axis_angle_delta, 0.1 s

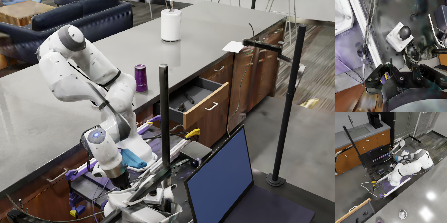R -229 -255 -19, 24 -21 -95, -32 -94 12, 53. Camera -980 -1005 1029, 68 52 -52, 61 -79 0

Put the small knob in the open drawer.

position: 0.8 -0.9 -3.2; rotation: 0.98 0.22 0.00 0.8; gripper: 2.6
